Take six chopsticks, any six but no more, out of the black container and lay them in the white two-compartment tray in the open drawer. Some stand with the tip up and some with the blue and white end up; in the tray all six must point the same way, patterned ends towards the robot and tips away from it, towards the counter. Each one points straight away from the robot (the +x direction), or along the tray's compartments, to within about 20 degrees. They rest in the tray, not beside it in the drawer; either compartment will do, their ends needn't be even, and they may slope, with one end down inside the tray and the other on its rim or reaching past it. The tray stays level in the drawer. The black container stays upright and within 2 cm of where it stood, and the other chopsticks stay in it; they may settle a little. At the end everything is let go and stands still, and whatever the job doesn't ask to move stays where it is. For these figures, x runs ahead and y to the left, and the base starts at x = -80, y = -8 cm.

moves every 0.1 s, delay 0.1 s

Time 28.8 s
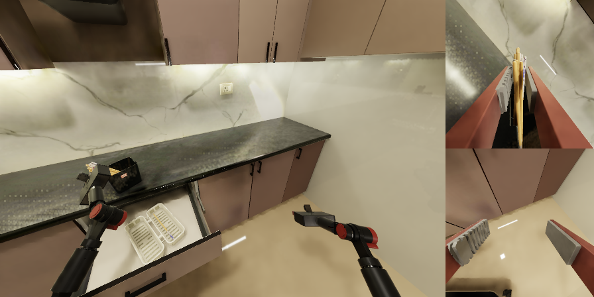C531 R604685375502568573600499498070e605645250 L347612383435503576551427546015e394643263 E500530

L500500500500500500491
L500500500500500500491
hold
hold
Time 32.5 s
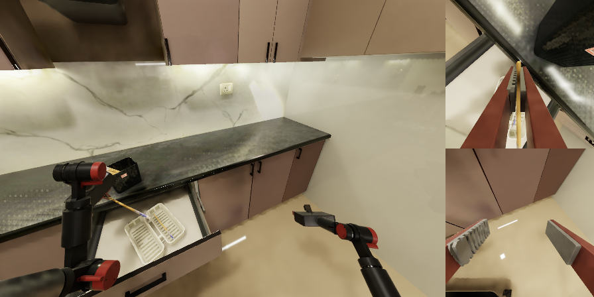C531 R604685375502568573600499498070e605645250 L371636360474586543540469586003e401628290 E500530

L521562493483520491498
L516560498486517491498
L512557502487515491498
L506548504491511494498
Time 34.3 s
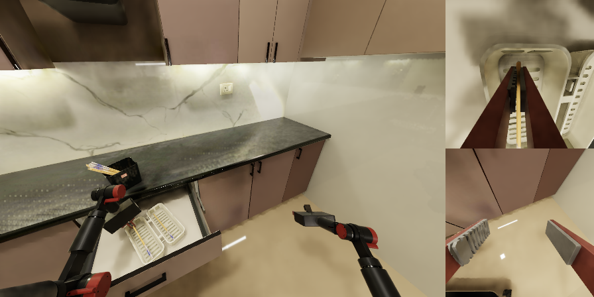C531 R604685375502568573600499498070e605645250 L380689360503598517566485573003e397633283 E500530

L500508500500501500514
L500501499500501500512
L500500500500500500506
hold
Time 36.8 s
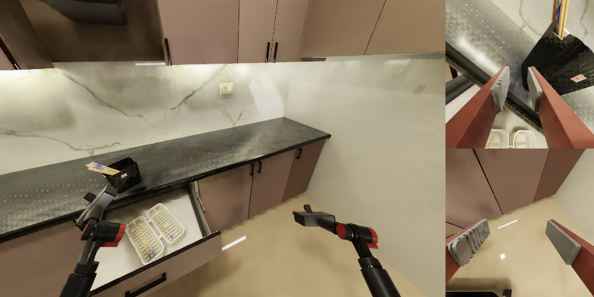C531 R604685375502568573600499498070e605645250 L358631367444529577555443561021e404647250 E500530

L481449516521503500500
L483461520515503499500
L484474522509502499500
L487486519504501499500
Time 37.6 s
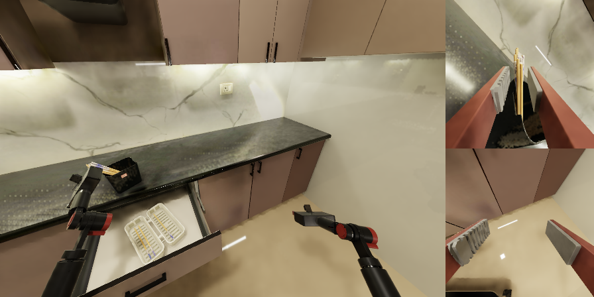C531 R604685375502568573600499498070e605645250 L347611380447506584556428541021e395644257 E500530

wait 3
L498501504501500500493
L496501509501500500493
L495501510
L495500509
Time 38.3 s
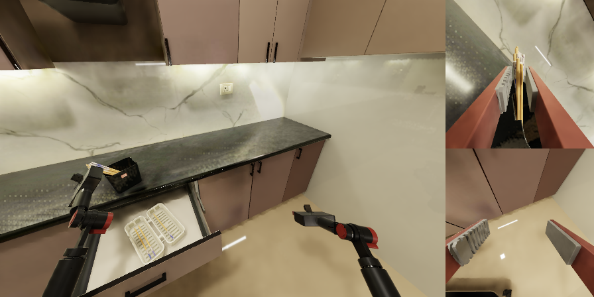C531 R604685375502568573600499498070e605645250 L346612382447506584556427540016e395644259 E500530

L497499505
hold
hold
hold
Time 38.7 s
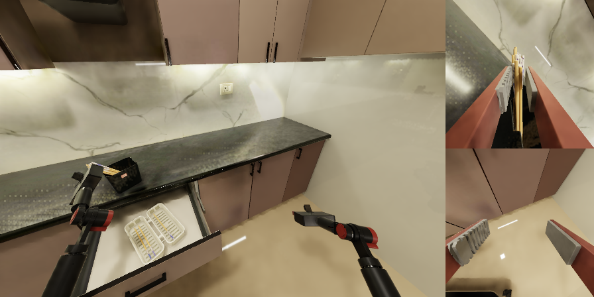C531 R604685375502568573600499498070e605645250 L345612384447505584556427540015e395644260 E500530

hold
L500500500500500500490
L500500499500500500490
hold
hold
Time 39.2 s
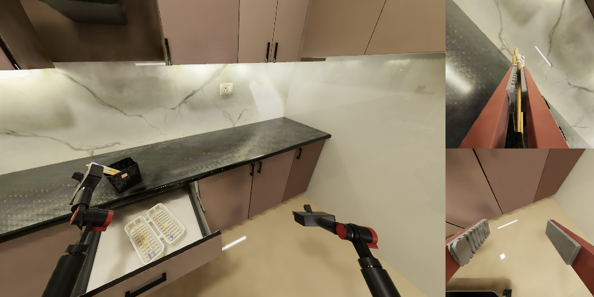C531 R604685375502568573600499498070e605645250 L345612384447505584556427540004e395643260 E500530

hold
hold
L497496499
L495492498
L492487495
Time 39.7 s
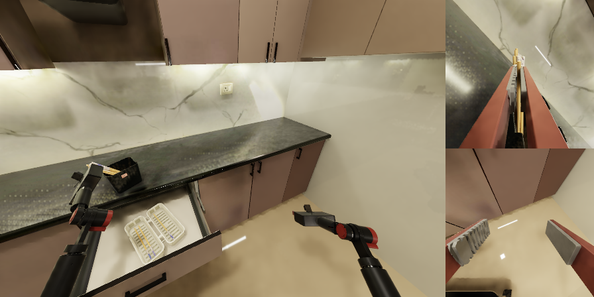C531 R604685375502568573600499498070e605645250 L345611384447506585556427540004e394643260 E500530

L490485493
L489485493500500500496
L489485493
L494491496
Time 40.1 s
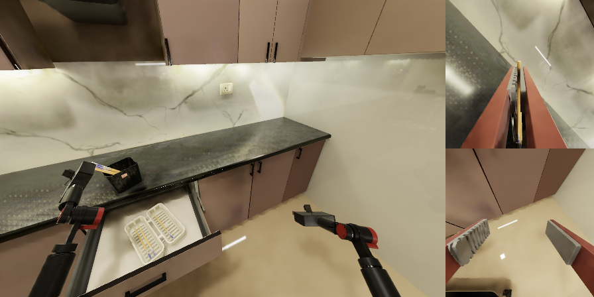C531 R604685375502568573600499498070e605645250 L340605381447506585556428540003e389642261 E500530

L499497499
hold
hold
hold
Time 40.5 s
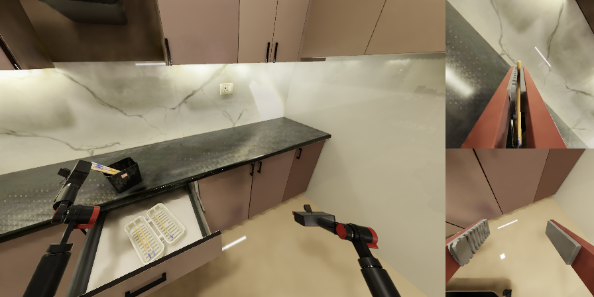C531 R604685375502568573600499498070e605645250 L339603381447506584556428540003e386642261 E500530

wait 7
L496492494
L492484488
L491475489500499498498
L491470492500498496498
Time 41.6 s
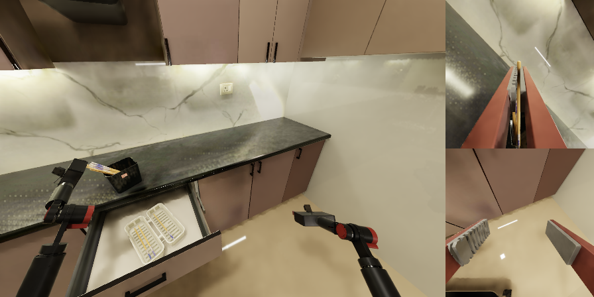C531 R604685375502568573600499498070e605645250 L337599378447506584555427541003e384640262 E500530

L495465500501497493498
L497465507501497492498
L506472507497498488498
L513482504493498484498
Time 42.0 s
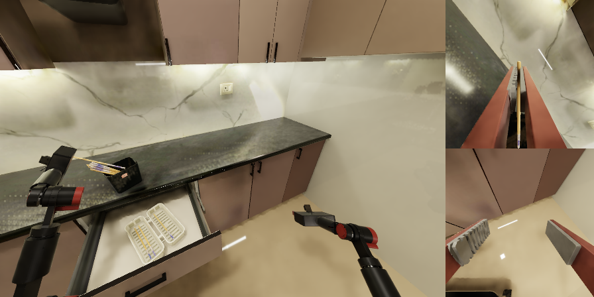C531 R604685375502568573600499498070e605645250 L335587378444513582545422544003e381634274 E500530

L524503498487500484498
L532522493482502485498
L537536490479505487498
L538541488478506489498
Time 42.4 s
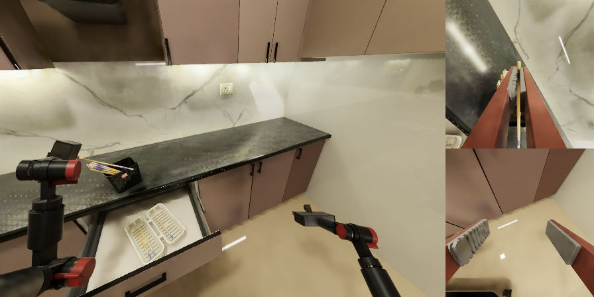C531 R604685375502568573600499498070e605645250 L346591376451543576529426561003e385624291 E500530

L537547486477508491498
L536549486478510492498
L534551486479511493498
L533551486479512494498
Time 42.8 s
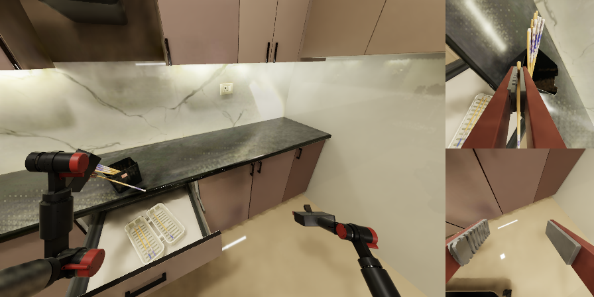C531 R604685375502568573600499498070e605645250 L361611370466571562530446579003e389622295 E500530

L532553486480513494498
L531553486481513494498
L529554487482514493498
L528555489483515493498
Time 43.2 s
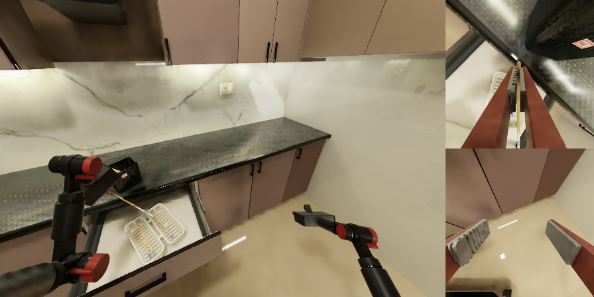C531 R604685375502568573600499498070e605645250 L374634364483589543543468584003e393624293 E500530

L526557491484515493498
L525557493485515492498
L520554496487513493498
L516552498489511493498
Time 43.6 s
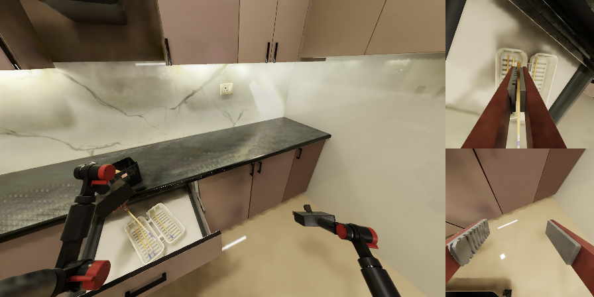C531 R604685375502568573600499498070e605645250 L385658360500597522559482579003e394627290 E500530

L509544500493507495498
L504536502496504497498
L502526502498503498498
L501518501
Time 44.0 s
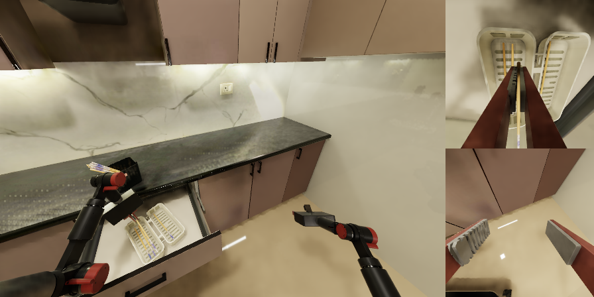C531 R604685375502568573600499498070e605645250 L389675360508599512566486574003e394629288 E500530

L500508500
hold
hold
hold
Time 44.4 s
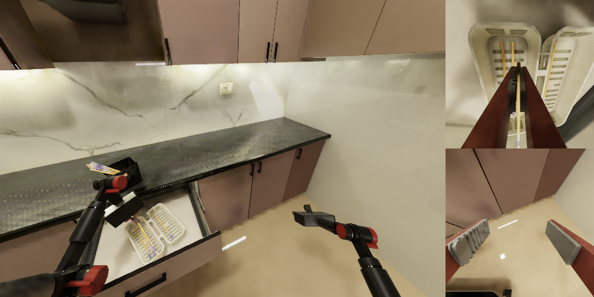C531 R604685375502568573600499498070e605645250 L389679360509599512566486574003e393629288 E500530

L500510500497500498498
L501520500495500495498
L501525500494500493498
L500526500494500493498
L500521501495500495498
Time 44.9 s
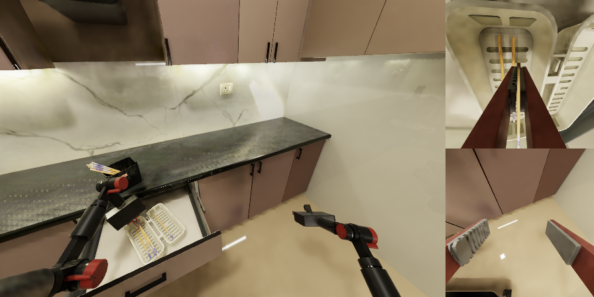C531 R604685375502568573600499498070e605645250 L389688360516599504565486574003e392626290 E500530

L500516501496500496498
L500507501498500498514
L500500501500500499512
L500499501500500500507
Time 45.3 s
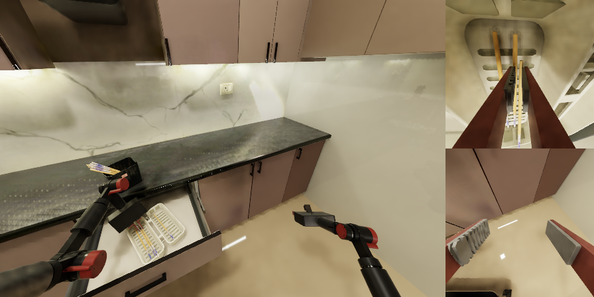C531 R604685375502568573600499498070e605645250 L389694360521598499565487575011e390623293 E500530

hold
hold
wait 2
L499489500503500503500
L499479500506500505500
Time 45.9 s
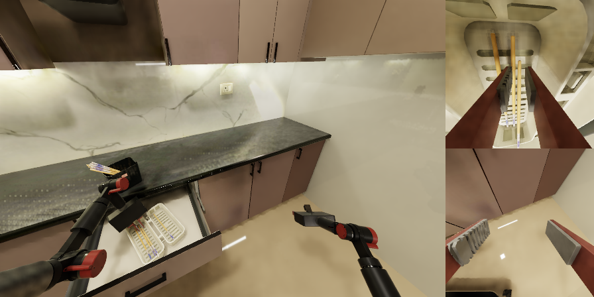C531 R604685375502568573600499498070e605645250 L389692361520598500565487575014e391624293 E500530

L499470499508499509508
L499462499510498511508
L499456500513495514500
L499452501514492516500
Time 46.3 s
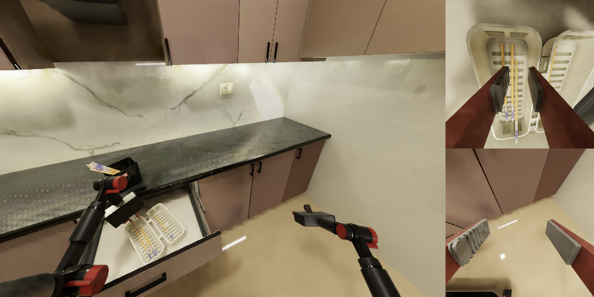C531 R604685375502568573600499498070e605645250 L388678361506599515564485575022e394630287 E500530

L497453504516491517500
L495455507517490517500
L493458508518490516500
L492458509519491515500
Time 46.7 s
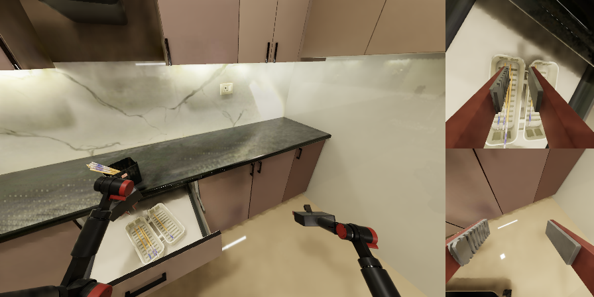C531 R604685375502568573600499498070e605645250 L386658363478590537557481580022e400635282 E500530

L490458508519491515500
L488458508520492514500
L486458507521493513500
L484459507522493512500
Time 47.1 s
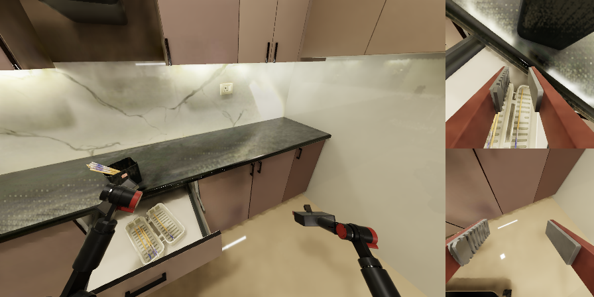C531 R604685375502568573600499498070e605645250 L382640367456569557552468579022e401638277 E500530

L480460506523494511500
L476461506524495510500
L470464506525497508500
L466467506526499507500
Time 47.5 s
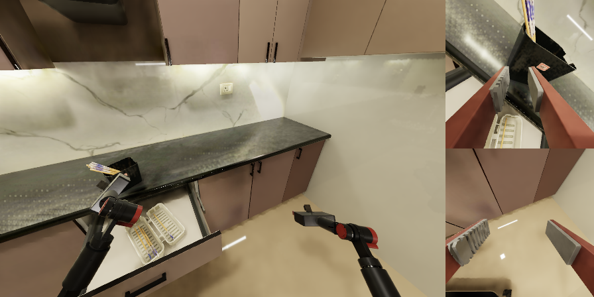C531 R604685375502568573600499498070e605645250 L373623371442538572551447568022e395641268 E500530

L460475508523501504500
L457481510520503502500
L463489514514502501500
L471497517507502501500
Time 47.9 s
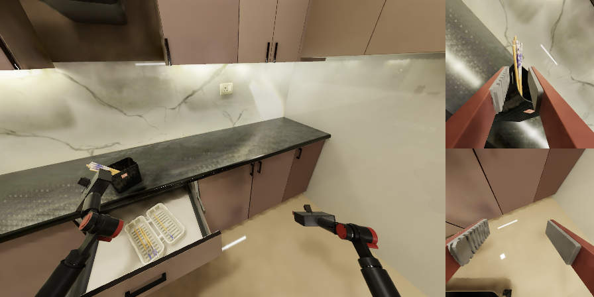C531 R604685375502568573600499498070e605645250 L356613375442510581554430547022e383642257 E500530

L481499515503501500500
L488499512
L495499507
L499499502
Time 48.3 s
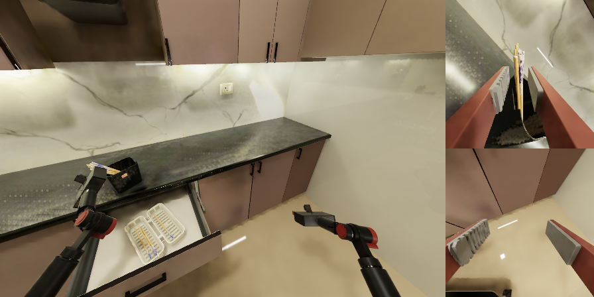C531 R604685375502568573600499498070e605645250 L349612381443506582554428543022e379641257 E500530

hold
hold
L497501504501501499492
L494503509501501497492
